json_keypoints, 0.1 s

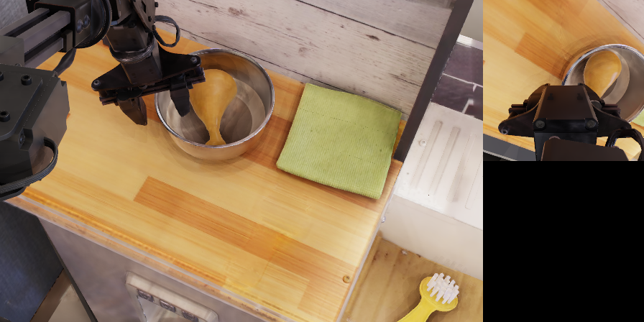R 324 74 45, 10 -11 -99, 57 -81 15, 31. Camera 21 -158 607, 44 21 -88, 43 -90 0
{"arm": {"points": [312.5, 87.5, 163.2, 309.5, 94.5, 40.7, 338.7, 53.0, 48.4]}}

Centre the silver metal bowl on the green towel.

{"arm": {"points": [313.8, 90.0, 156.3, 307.7, 96.1, 33.8, 337.4, 54.2, 41.3]}}
